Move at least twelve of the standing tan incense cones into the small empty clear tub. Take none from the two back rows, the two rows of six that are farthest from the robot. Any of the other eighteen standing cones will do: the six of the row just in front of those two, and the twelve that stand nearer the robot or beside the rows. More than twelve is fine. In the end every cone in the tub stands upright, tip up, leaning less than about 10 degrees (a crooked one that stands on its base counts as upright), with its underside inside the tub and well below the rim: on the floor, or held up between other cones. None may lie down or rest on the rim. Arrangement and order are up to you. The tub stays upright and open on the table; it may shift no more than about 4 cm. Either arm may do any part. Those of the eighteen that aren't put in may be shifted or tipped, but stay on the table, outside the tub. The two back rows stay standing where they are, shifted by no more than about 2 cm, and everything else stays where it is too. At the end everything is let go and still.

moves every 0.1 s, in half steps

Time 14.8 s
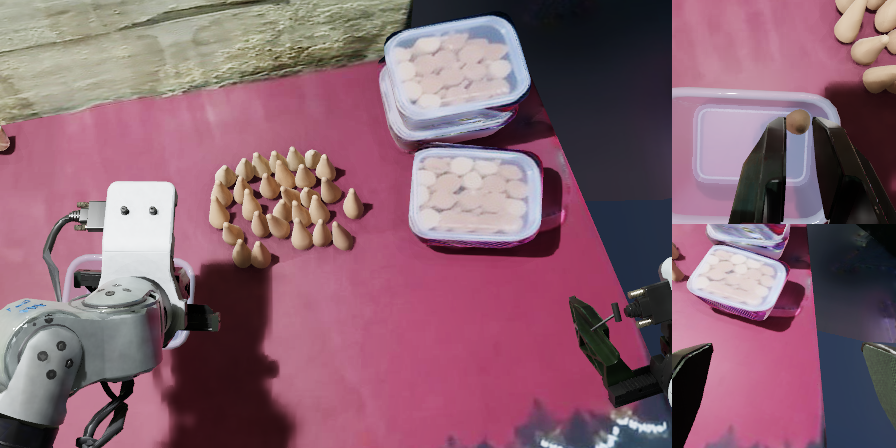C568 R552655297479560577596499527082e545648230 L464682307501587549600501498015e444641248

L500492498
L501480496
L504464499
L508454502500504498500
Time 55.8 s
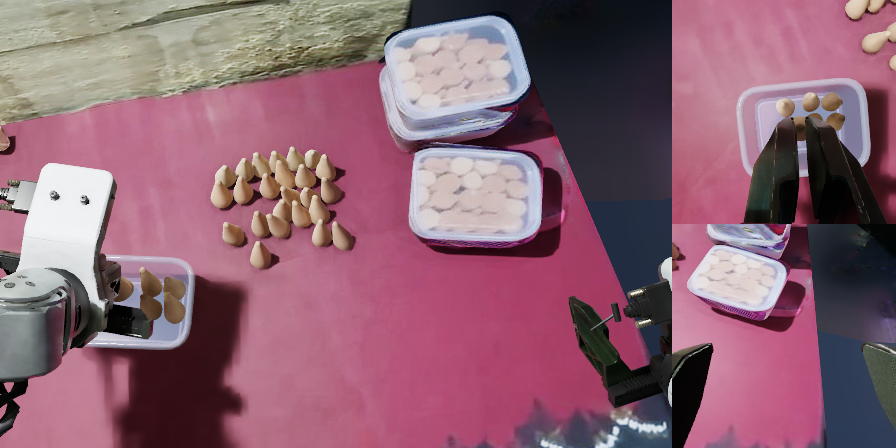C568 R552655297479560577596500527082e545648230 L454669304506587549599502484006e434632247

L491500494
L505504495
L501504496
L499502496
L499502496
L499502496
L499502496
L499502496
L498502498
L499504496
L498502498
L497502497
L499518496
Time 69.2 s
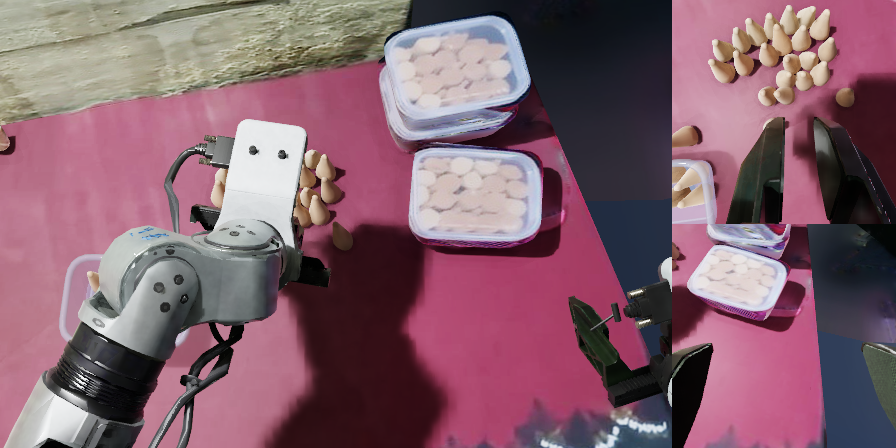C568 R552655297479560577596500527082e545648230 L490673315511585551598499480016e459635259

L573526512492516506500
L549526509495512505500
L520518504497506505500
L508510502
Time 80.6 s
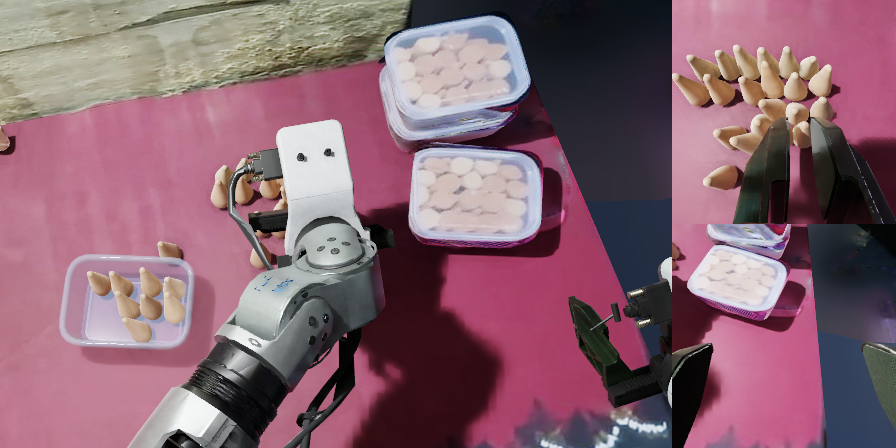C568 R552655297479560577596500527082e545648230 L494680325487572568598501517012e473636258

L511492505
L511490505
L510490502
L510490502
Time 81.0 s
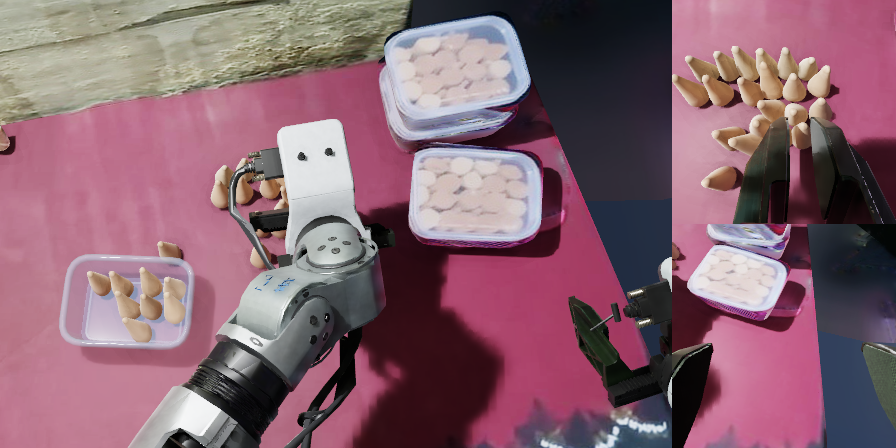C568 R552655297479560577596500527082e545648230 L494680325487572568599501517012e474636258

L512492503
L508496502
L508494502
L510492502
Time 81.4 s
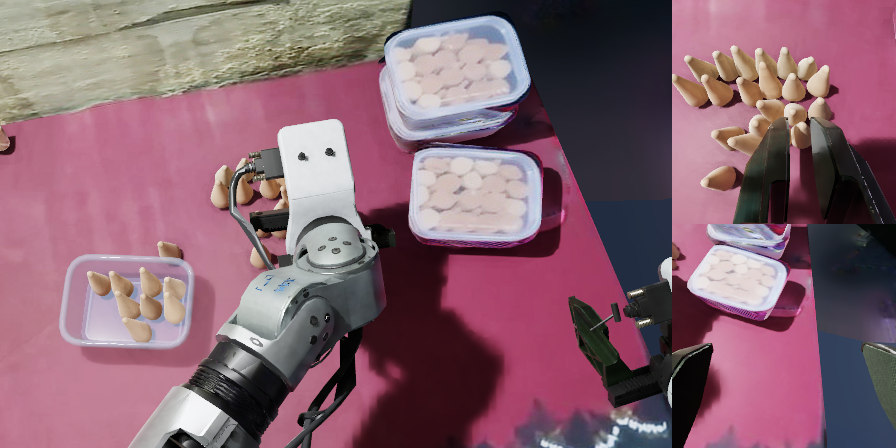C568 R552655297479560577596500527082e545648230 L494680325487572568599501517012e474636258

L510492502
L510492502
L509498504
L509506504
L509510504
L509508504
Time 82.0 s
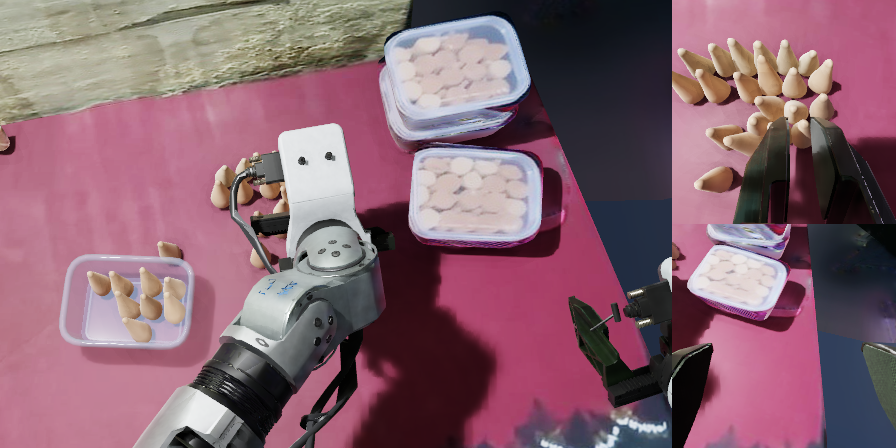C568 R552655297479560577596500527082e545648230 L494682325487572568598501517012e475636258

L509500504
L507494504
L509490504504504501495
L509490504504504501495
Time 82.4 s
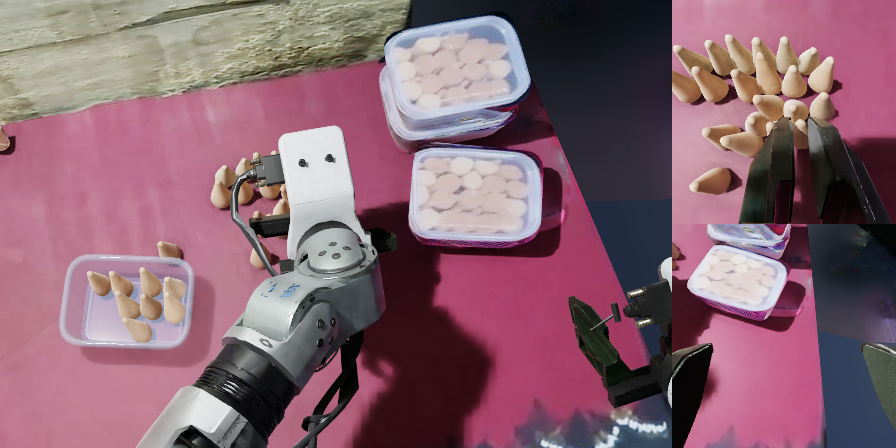C568 R552655297479560577596500527082e545648230 L494683325487572568598501517008e475635258

L510492502504504501494
L510494500503504503495
L510494500503504503495
L508494502503504503495
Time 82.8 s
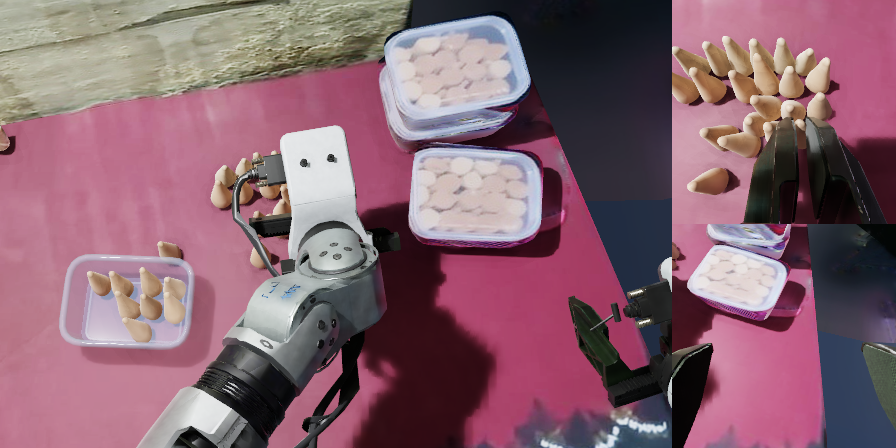C568 R552655297479560577596500527082e545648230 L494683325488572568599501517006e475635258

L507494504502504502495
L507484504502504502504
L506474501
L512458503
L510452500
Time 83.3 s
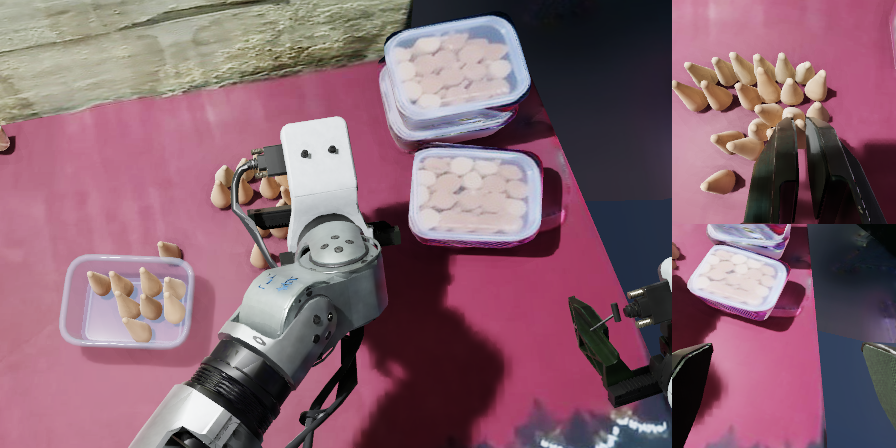C568 R552655297479560577596500527082e545648230 L494679326487571569599502516006e473636258

L505450495
L502450490
L490454479502506498500
L480458471502510498500
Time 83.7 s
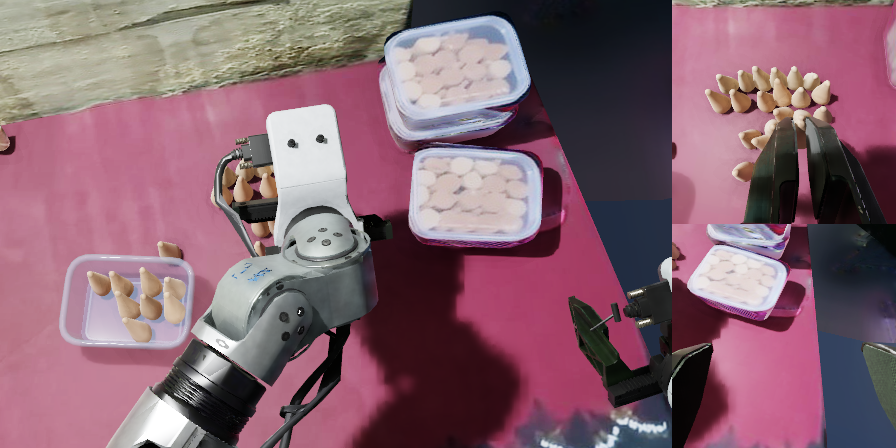C568 R552655297479560577596500527082e545648230 L491672323487572569599503516006e468638256

L457470453502514498500
L446478439503518497500
L431482425503520497500
L428478418505522495500
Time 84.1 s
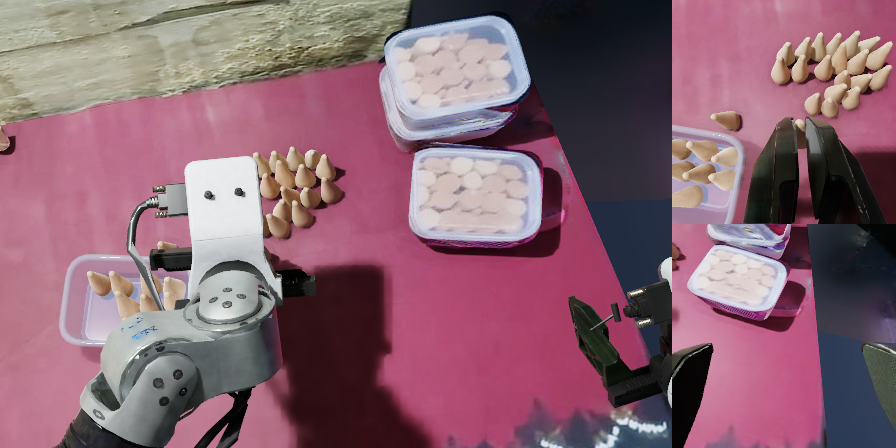C568 R552655297479560577596500527082e545648230 L476671311491572569600503509006e454645247

L429480423505520495500
L434484428505520495500
L455488447503516495500
L468492462503512495500
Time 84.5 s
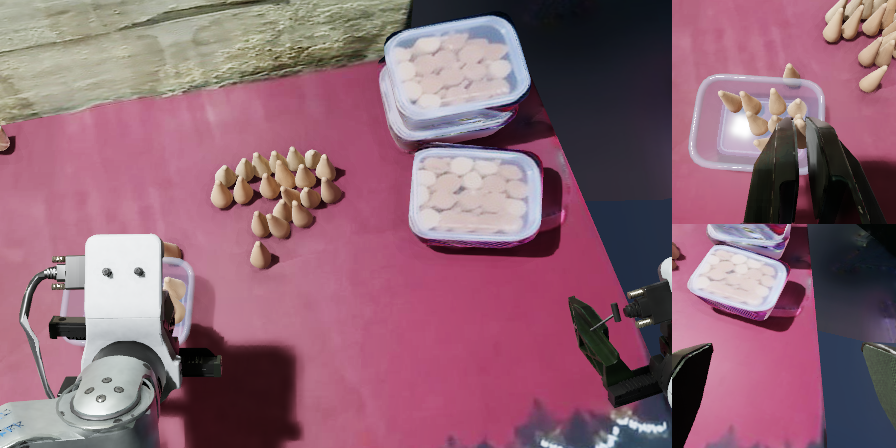C568 R552655297479560577596500527082e545648230 L463670299498572570600503500006e440645234

L490494481503508495500
L495496493
L502496500
hold
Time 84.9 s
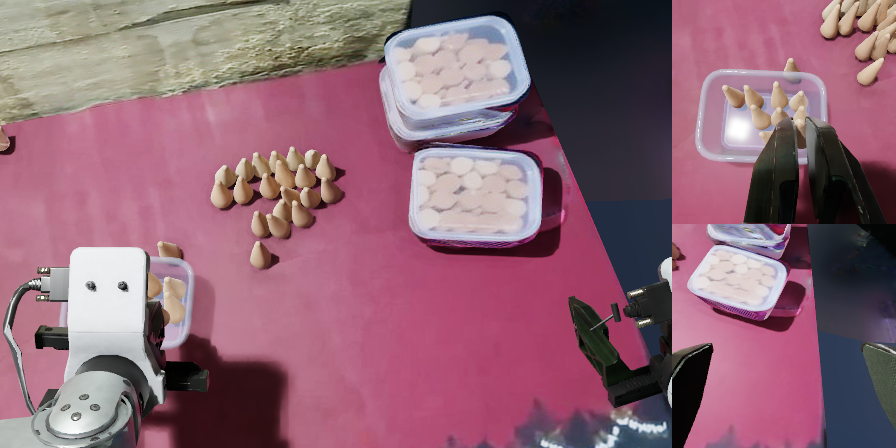C568 R552655297479560577596500527082e545648230 L463669298501571570600501497006e437645232

hold
L500516500
L500530500
L500544500
L502548500
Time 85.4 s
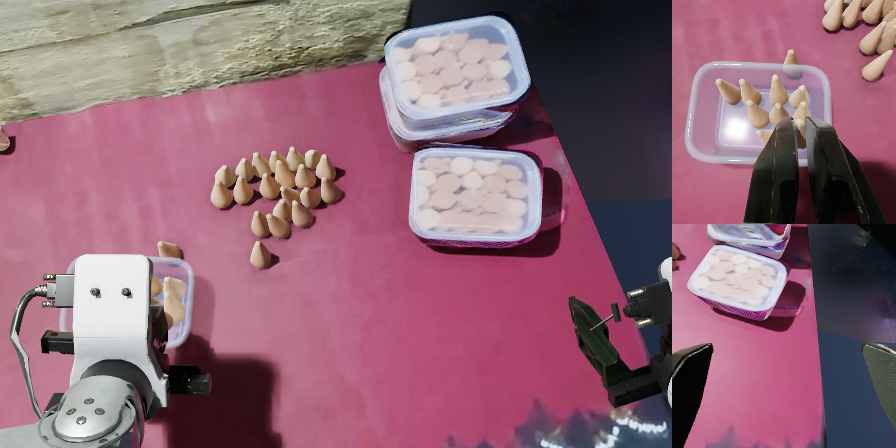C568 R552655297479560577596500527082e545648230 L463674298502571571600500497006e438645230

L500544498
L501538496
L501530496
L502524498
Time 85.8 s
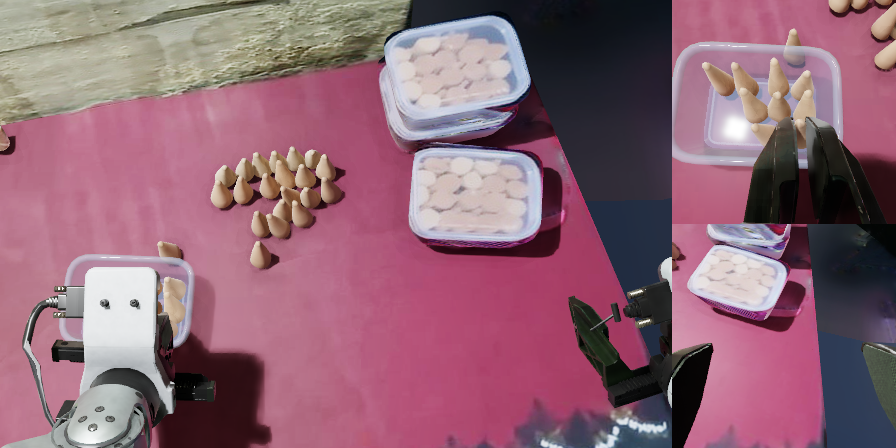C568 R552655297479560577596500527082e545648230 L463680298501571571600501497006e439646228

L502518498
L503512497
L501508496
L503506497
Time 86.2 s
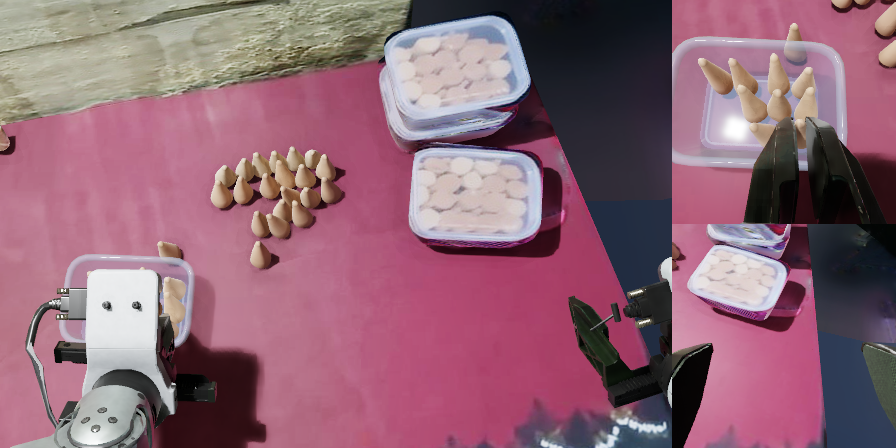C568 R552655297479560577596500527082e545648230 L463681298501571571600501497006e439646228

L503506497498500500514
L501506496498500502506
L503504497
L503504497
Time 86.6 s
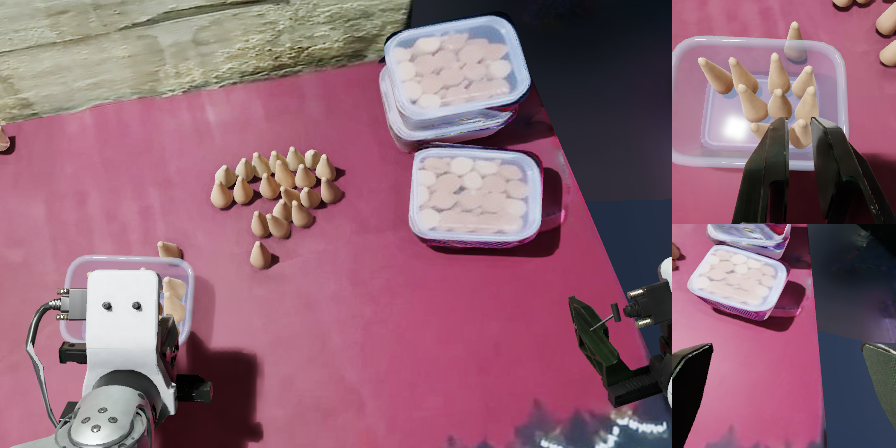C568 R552655297479560577596500527082e545648230 L463681298501571571600501498013e439646228

L503504497
L505504497
L505504497
L503494495
L504484493
L509468498
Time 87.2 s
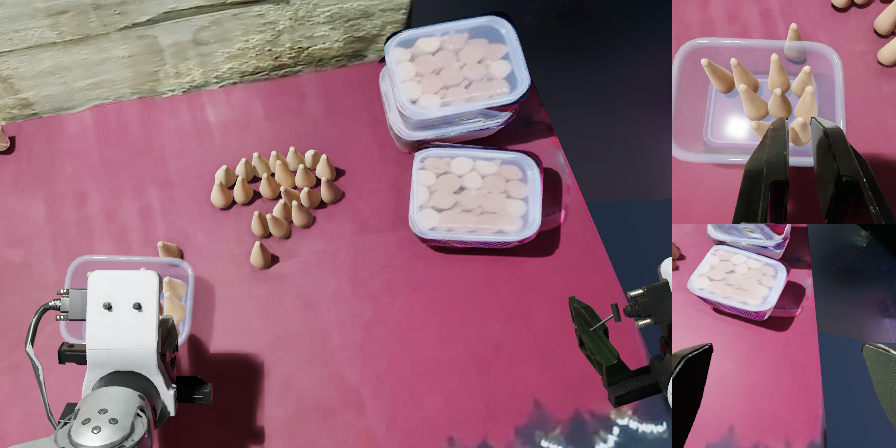C568 R552655297479560577596500527082e545648230 L463679298501571571600502498013e439646229

L510458502498504500500
L524466514498506500500
L534480522496508499500
L554496543494512499500
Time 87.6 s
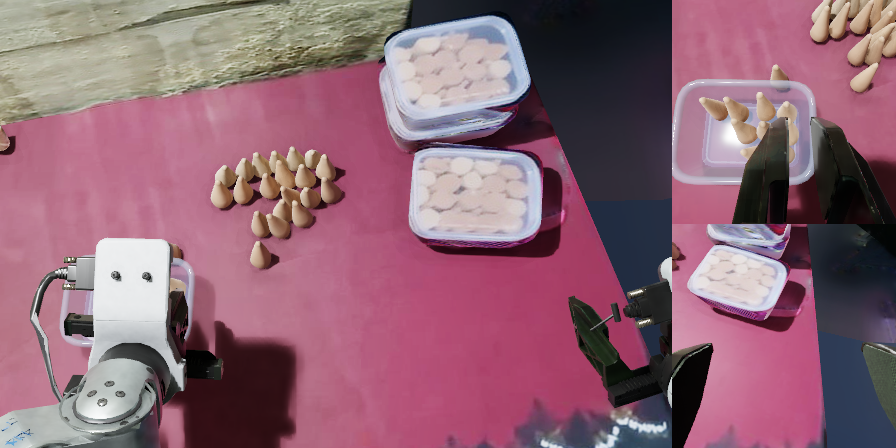C568 R552655297479560577596500527082e545648230 L467672302503570571600501494013e441645236

L570508555489518502500
L582514565487520503500
L584518572487520505500
L581526569487520505500
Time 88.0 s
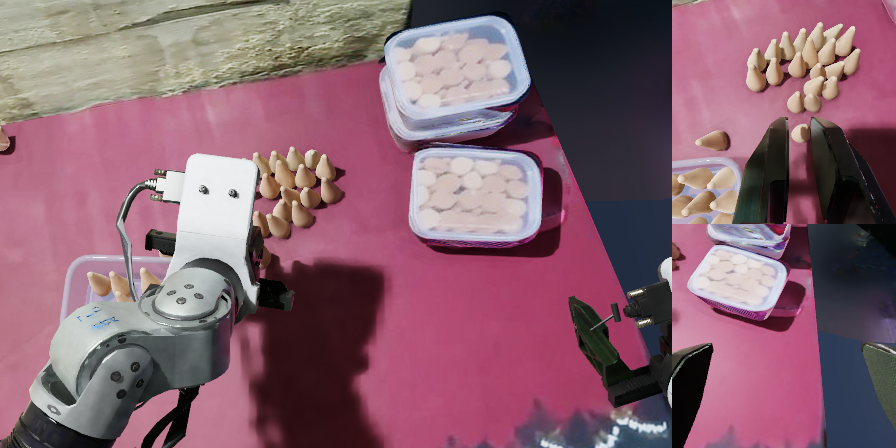C568 R552655297479560577596500527082e545648230 L483672316513573567598500482013e451641251

L575532568487518505500
L554532551490512506500
L535530537492508506500
L513520517497504505500
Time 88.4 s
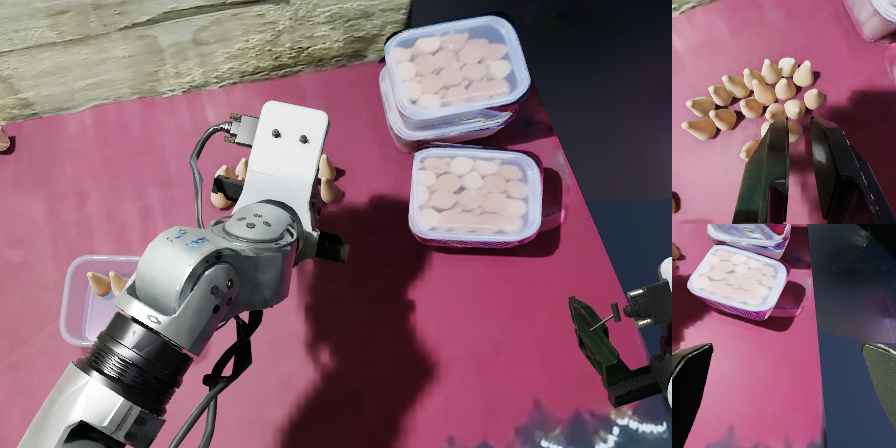C568 R552655297479560577596500527082e545648230 L492676324516577562597500475013e461634260

L504508509
L503500503
L505496503
L505494503
